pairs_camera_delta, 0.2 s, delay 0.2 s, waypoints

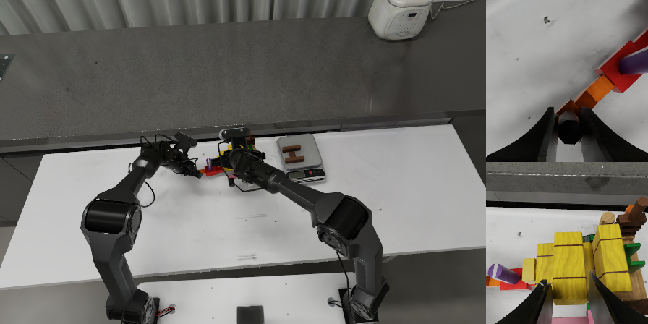R -26 -19 940, -17 -13 98, 98 -15 15, 27. L -184 25 1008, 22 22 95, 85 44 -30, 16. Camera 933, -2 -53 -85

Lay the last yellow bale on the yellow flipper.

R: position x=+1 y=-9 z=+5 rotation rx=+4.1 ry=+1.1 rz=-3.9 grip=-6 | L: position x=+0 y=+0 z=+0 rotation rx=-0.1 ry=-0.3 rz=-0.5 grip=-16
